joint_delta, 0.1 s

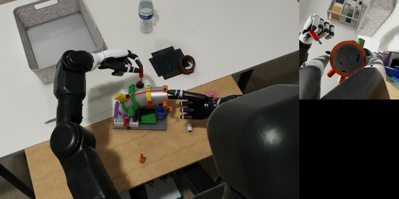R joints -42 -47 49 -24 122 8 -45, 455 -75 174, 68 74 2, 22 -18 -96, 61, tips -19 32 218, -12 106 212, -21 60 145, -42 70 137, -64 81 133. L joints -85 23 -53 62 -36 2 -65, 520 -4 281, -58 -80 -14, 76 -47 -45, 12, tips 25 101 183, 18 136 181, 26 99 132, 45 106 120, 66 117 112. Camera -4 184 1107, 44 -18 -88, -38 -93 0

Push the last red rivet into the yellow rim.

R500500500500500500500455t500500500i500500500 L519474491549452469510488t500500500i500500500
